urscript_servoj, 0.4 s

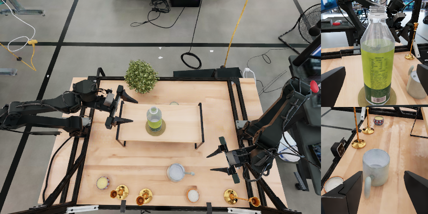R joints 55 56 32 -8 37 20, -175 -201 198, -18 88 -43, 98 22 3, 45. L joints 16 51 40 0 24 5, 11 127 307, -17 -97 -17, -99 17 1, 79. Camera -253 8 928, 42 1 -91, 1 -100 0
servoj([0.9554, 0.9793, 0.5628, -0.1389, 0.6400, 0.3496]) # right
rq_move(110) # right
servoj([0.2722, 0.8926, 0.6895, 0.0066, 0.4204, 0.0811]) # left
rq_move(4) # left

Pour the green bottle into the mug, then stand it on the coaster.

rq_move(107) # right
servoj([0.2808, 0.8861, 0.6919, -0.0037, 0.4288, 0.0827]) # left
rq_move(1) # left
